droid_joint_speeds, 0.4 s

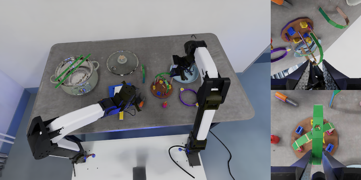R joints -2 114 108 -81 -30 -90, 396 -235 152, 2 49 -87, 100 -3 0, 13. L joints -58 84 60 -12 -17 -153, 275 -33 195, 65 -50 -58, 76 41 50, 20. Camera -118 -3 891, 50 -2 -87, -7 -100 -2

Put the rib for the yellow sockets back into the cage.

[0.00, -0.01, -0.02, 0.01, 0.00, 0.00, 1.00, 0.00, 0.00, 0.00, 0.00, 0.00, 0.00, 0.78]
